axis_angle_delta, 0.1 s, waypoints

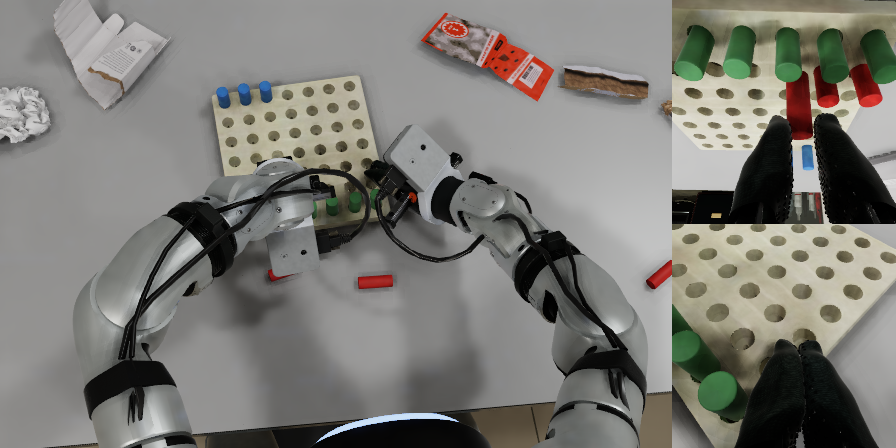R 401 -61 23, 59 64 -50, 74 -67 1, 0. L 378 53 66, 41 3 -91, -9 100 0, 12. Camera 7 31 963, 34 -4 -94, -11 -99 0

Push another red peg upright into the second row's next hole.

right position: -0.4 0.0 -0.6; rotation: -0.26 0.97 0.05 2.1
left position: 0.4 -0.4 -0.4; rotation: -0.50 -0.87 0.03 1.1; gripper: 0.0
